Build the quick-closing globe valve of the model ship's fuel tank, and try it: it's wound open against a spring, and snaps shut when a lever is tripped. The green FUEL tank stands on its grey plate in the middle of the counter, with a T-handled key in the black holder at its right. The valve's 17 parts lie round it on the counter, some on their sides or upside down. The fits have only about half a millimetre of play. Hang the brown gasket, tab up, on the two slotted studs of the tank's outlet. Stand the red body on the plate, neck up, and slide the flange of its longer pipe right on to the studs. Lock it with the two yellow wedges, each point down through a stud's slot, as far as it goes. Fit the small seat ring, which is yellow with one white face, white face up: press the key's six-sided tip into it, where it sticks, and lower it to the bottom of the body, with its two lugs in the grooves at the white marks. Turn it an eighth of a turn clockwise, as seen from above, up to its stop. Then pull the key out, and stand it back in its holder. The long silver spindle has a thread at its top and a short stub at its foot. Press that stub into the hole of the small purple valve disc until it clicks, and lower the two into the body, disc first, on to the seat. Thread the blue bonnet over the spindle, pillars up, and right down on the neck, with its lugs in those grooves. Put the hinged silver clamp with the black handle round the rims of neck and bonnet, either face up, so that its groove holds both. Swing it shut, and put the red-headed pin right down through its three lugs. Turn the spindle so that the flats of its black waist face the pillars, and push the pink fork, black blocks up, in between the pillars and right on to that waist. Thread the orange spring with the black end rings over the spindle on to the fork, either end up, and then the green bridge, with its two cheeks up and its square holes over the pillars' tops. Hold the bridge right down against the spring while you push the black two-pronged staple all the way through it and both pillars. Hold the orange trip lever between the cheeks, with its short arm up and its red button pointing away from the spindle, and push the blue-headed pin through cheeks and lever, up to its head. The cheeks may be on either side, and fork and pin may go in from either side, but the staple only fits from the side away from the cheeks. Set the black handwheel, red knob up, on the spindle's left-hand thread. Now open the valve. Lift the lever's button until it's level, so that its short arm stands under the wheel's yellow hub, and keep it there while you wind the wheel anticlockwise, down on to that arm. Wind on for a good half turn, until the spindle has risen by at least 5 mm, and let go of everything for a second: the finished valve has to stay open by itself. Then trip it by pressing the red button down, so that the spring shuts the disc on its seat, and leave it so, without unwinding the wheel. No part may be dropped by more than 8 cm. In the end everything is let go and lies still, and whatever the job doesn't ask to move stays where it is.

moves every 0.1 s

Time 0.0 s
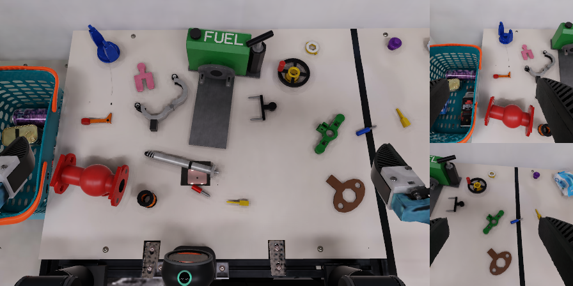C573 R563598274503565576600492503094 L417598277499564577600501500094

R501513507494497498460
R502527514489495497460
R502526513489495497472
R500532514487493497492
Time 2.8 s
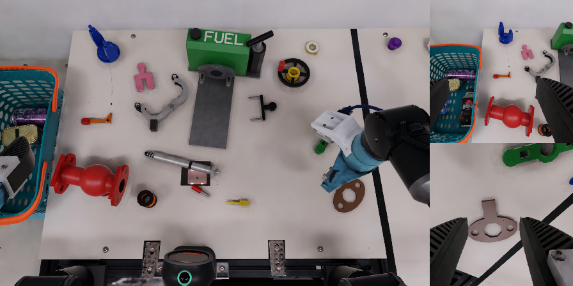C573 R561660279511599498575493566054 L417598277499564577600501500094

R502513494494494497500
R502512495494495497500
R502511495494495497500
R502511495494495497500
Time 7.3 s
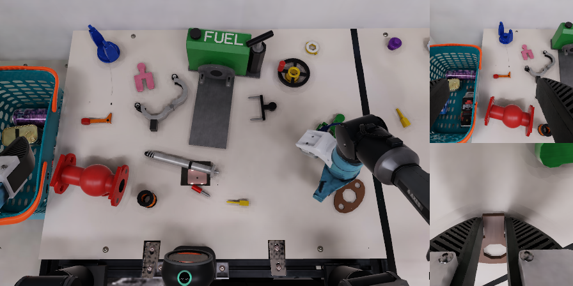C573 R563678275517598486567500574021 L417598277499564577600501500094

R502501500500501500480
R502501500500501500480
R502501500
R502501501
R502501500
R502501500
R502501500
R502501501
R502501500
R502501501
R502501500
R502501500
R502501500
R502501500
R502501500
R501492500 L508512503497500495500
R501482500 L516524507493501489500
R489477507504499504490 L521532509491500484500
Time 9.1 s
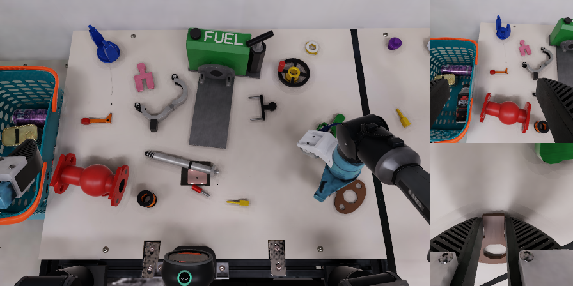C573 R563677275517597485567500574021 L419602278503568574600496500094

R475473516509498508490 L524533512490500481500
R474478516509498508490 L519523511494500485500
R467483518511498511490 L517519510495499486500
R462486521513497512490 L517518510495499485500
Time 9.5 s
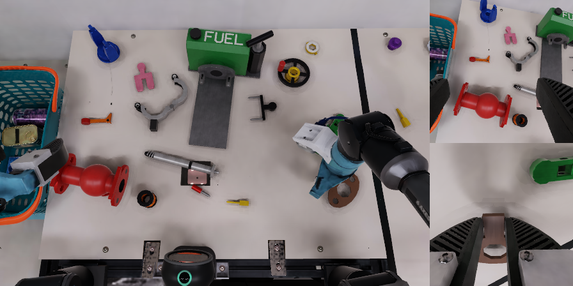C573 R557672278510599493566499575021 L425611280514573567598479502094

R462487523514497513490 L515517509495499486500
R459486525515498514490 L516517510495498485500
R457484524515498514490 L516517510495497484500
R461484521514498513490 L514515509496497485500
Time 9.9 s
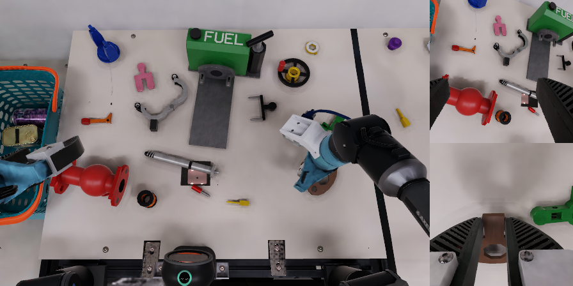C573 R547671284498600505565497576021 L429617281523574563594467505094

R460482521514499513490 L513515509496496484500
R459481521515499514490 L514514509496495484500
R462482518514500513490 L512512509496496486500
R462478519514500514490 L511511510496495485500
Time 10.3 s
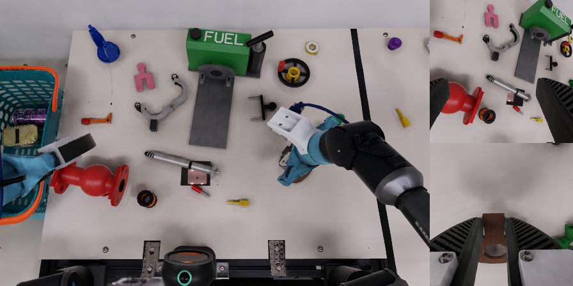C573 R534668291485597521565494576021 L434623283533574559587452512094

R461475519515501515490 L510511510496493483500
R465475517514500513490 L509509509496493485500
R464472518515501514490 L509509509496493484500
R464469519515502514490 L508509510496492483500
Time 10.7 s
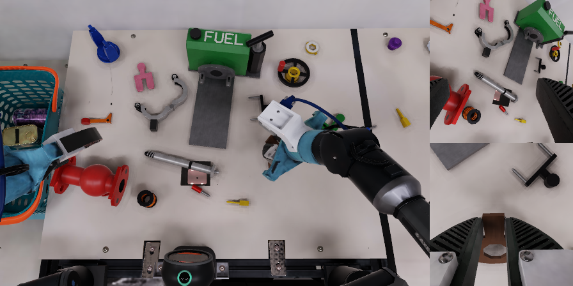C573 R524663296473590534567493574021 L436626285540571558577439521094

R468470516514502513490 L507508510497493485500
R469467517514503514490 L506507510497492485500
R469463518515505515490 L505506511497491484500
R473467516514504513490 L504505510497492486500
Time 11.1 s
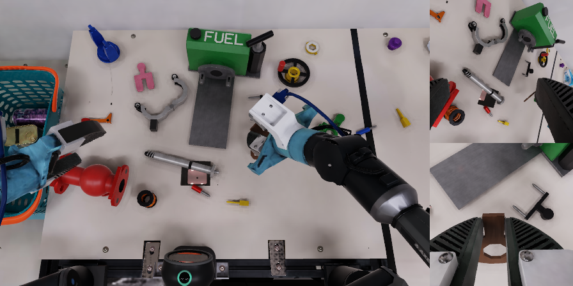C573 R515656302464581546570491571021 L438629287547567558565429529094

R473464518514506514490 L502502507498495490500
R473461519514507516490 L501500505499497495500
R477464516512506514490 L500500504500498497500
R476462517513507515490 L501500503
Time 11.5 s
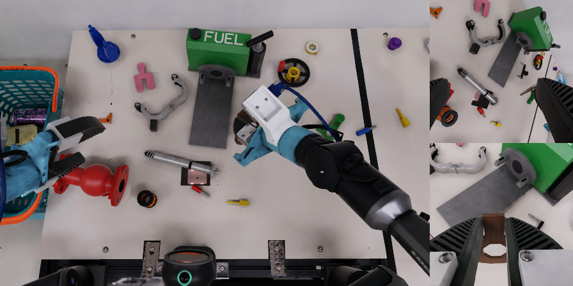C573 R508649307458569558575491565021 L439630288548565559560427532094

R474459519513508517490 L501500503
R478463516511507515490 L501500502
R478463519511509516490 L500500502
R476462523512511517490
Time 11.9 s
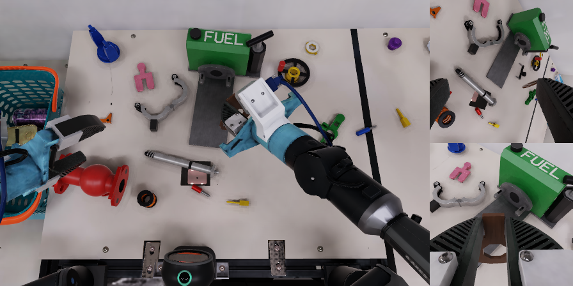C573 R502641312454556569581495558021 L439630288549564559559426532094

R481468519510509514490
R482468523510511514490
R480468526511513515490
R476472531512516516490
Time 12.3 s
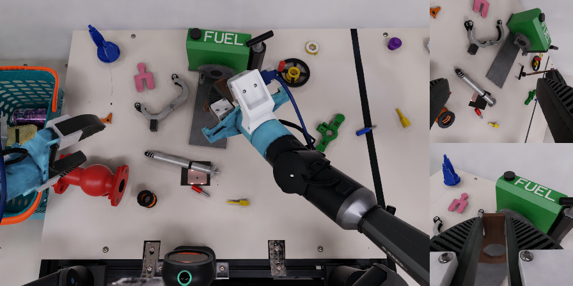C573 R496636319457543579588501547021 L439630288549564559559426532094

R475476532512519517490
R480488531510521515490
R486499528508524512490
R494509521507525507490
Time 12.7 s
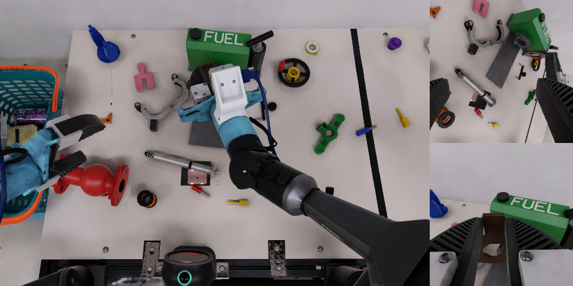C573 R489638328472531591596508527021 L439630288549564559559426532094

R499515515506525504490
R502513508505521501490
R504508504504516500490
R503504501504513500490
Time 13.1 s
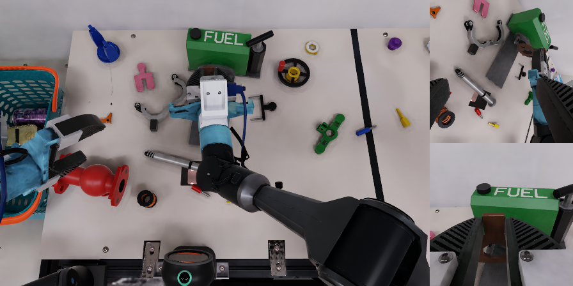C573 R490646331494528596600505505021 L439630288549564559559426532094

R503502500503511500490
R502503498503510500490
R502504497503509499490
R502505497503509499490
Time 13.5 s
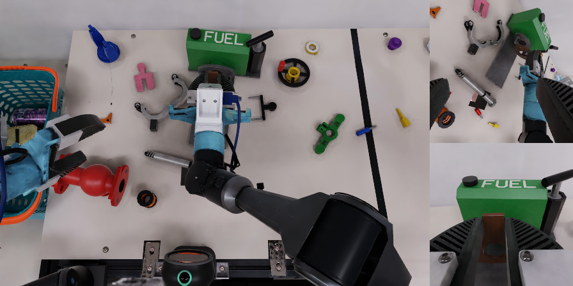C573 R492651330505526597600502494021 L439630288549564559559426532094

R502505497502509499490
R502505499502508499490
R501504501502506500490
R501502502502504500490
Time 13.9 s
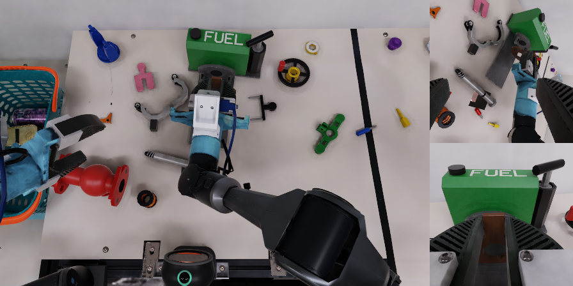C573 R495655330513525596599498487021 L439630288549564559559426532094

R499499502502503502490
R497497503502502503490
R497496505502501503490
R496497505502501503490
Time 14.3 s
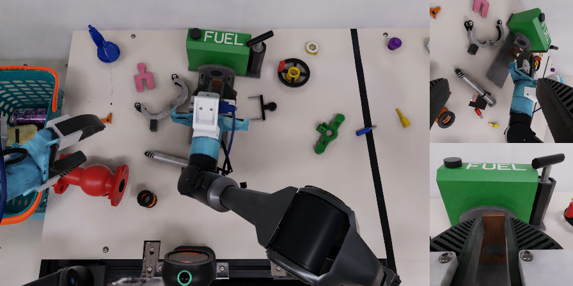C573 R495658330515525596599496486021 L439630288549564559559426532094

R496498506502501503490
R496496506502501503490
R497493506502500503490
R497493504502500503490
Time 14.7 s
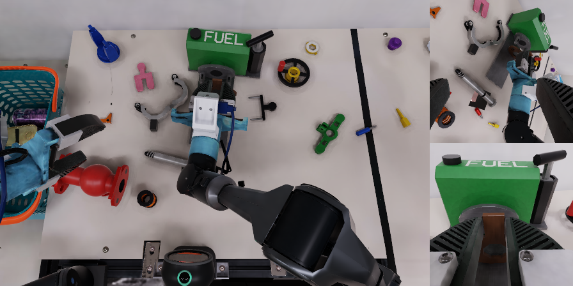C573 R495659331515524596599497485021 L439630288549564559559426532094

R497493504502500503490
R496493503501500503490
R496493503
R497493503
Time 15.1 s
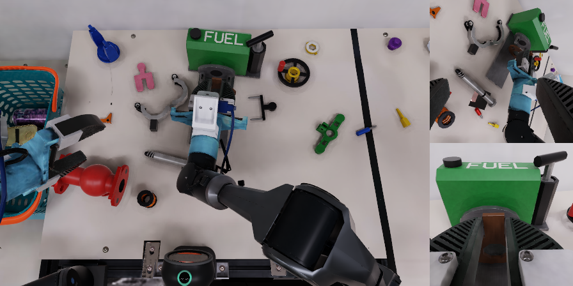C573 R494658331515524596599498485021 L439630288549564559559426532094

R498495502
R498497501
R499497500
R499498500
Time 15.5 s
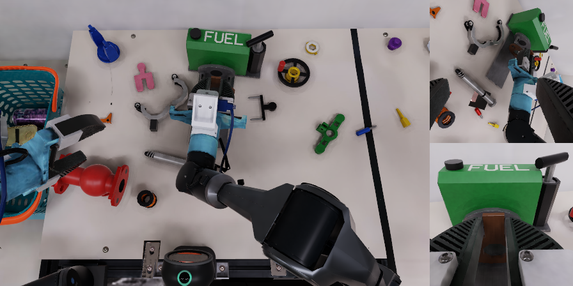C573 R494658332515524596599499485021 L439630288549564559559426532094

hold
R500498500
R500498500
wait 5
R498498501
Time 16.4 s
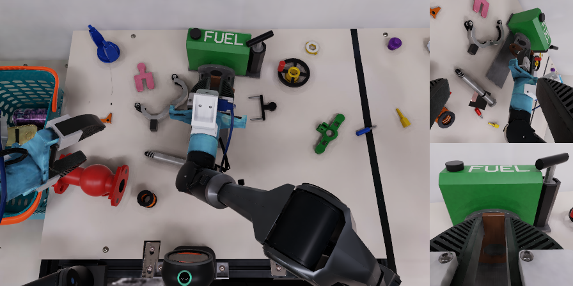C573 R494657332515524596599500485021 L439630288549564559559426532094

R496497502501499500490
R497497501
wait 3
R498500501
R497499501
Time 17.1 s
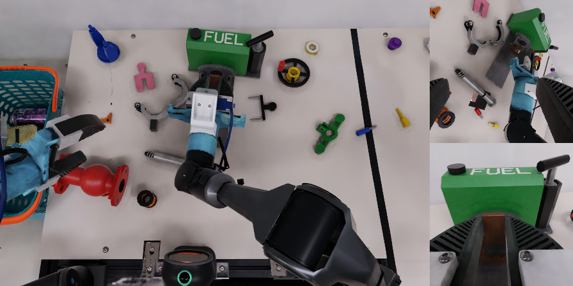C573 R493657332514523596599501485021 L439630288549564559559426532094

R498500501
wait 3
R500501504
R500501507
R501502510
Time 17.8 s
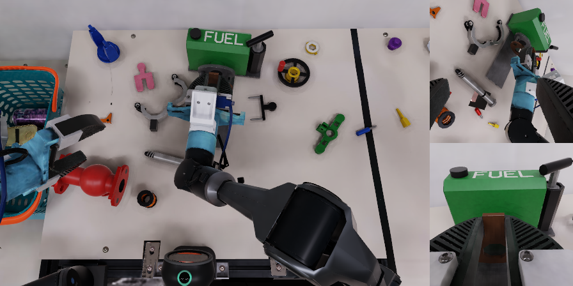C573 R493656333514523596599501486021 L439630288549564559559426532094

R502502512
R503503514
R504502517
R504502517
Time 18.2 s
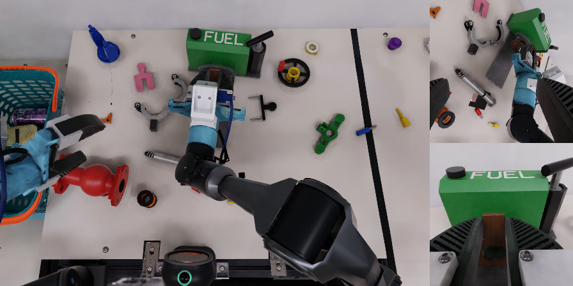C573 R493657337514524596599500485021 L439630288549564559559426532094

R502501514
R501500510
R500500509
R500500509
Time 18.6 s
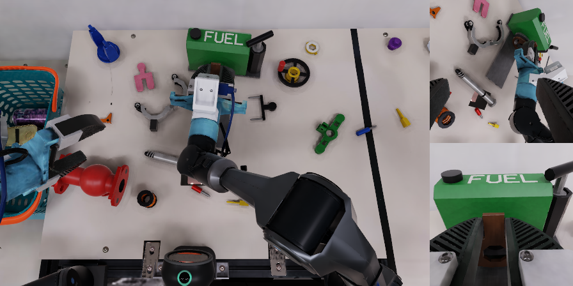C573 R494657340514524596599500486021 L439630288549564559559426532094

R500500507
R500500505
R500501503
R500501502
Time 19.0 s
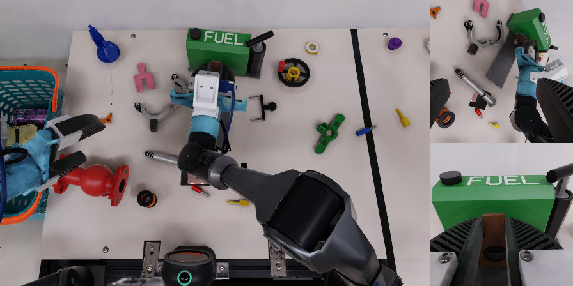C573 R494657341514524596599500486021 L439630288549564559559426532094

hold
hold
hold
hold
